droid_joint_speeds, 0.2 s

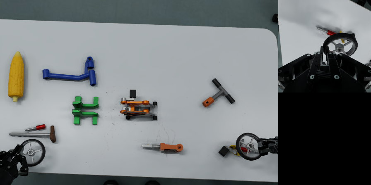R joints 49 -73 4 86 84 -37 -20, 295 -415 86, 23 21 -95, -31 94 13, 10. L joints 33 64 -59 -112 -57 -7 -16, 269 358 68, 75 -13 -66, 25 96 10, 11. Camera 158 -27 1044, 30 0 -95, 1 -100 0

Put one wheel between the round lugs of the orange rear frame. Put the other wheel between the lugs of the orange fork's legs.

[0.12, 0.05, 0.03, 0.31, -0.16, -0.10, 0.12, 1.00, -0.08, 0.19, 0.00, -0.06, 0.13, 0.09, 0.17, 1.00]
